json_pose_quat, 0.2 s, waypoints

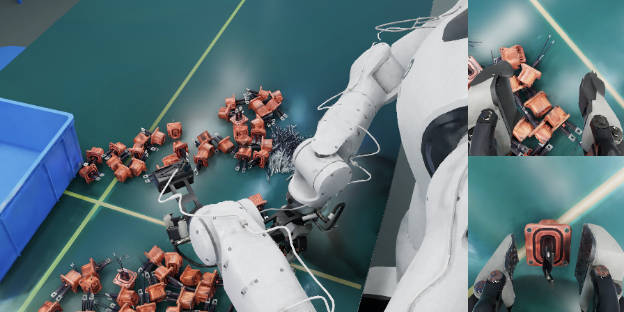R 287 89 30, 21 27 -94, 77 -64 -1, 53. L 458 173 163, 54 -46 -71, -64 -77 0, 54. Camera 144 727 1001, 25 -65 -72, -93 -36 0
{"right": {"position": [0.287, 0.089, 0.030], "rotation": [0.081, -0.891, -0.418, -0.156], "gripper": 0.053}, "left": {"position": [0.458, 0.173, 0.163], "rotation": [0.132, 0.868, -0.316, 0.360], "gripper": 0.054}}

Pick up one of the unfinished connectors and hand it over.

{"right": {"rotation": [0.081, -0.892, -0.418, -0.154]}}
